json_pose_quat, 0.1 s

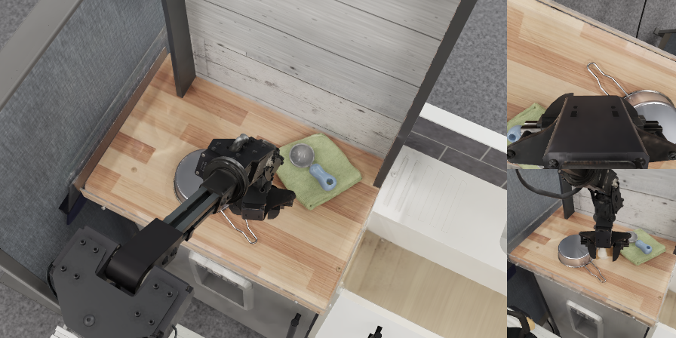R 256 -15 66, -1 0 -100, -39 92 1, 38. Camera 0 -144 874, 34 18 -92, 46 -89 0
{"arm": {"position": [0.256, -0.015, 0.066], "rotation": [0.006, 0.197, -0.980, -0.003], "gripper": 0.038}}

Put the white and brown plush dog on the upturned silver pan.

{"arm": {"position": [0.252, 0.021, 0.064], "rotation": [0.002, 0.255, -0.967, -0.001], "gripper": 0.031}}
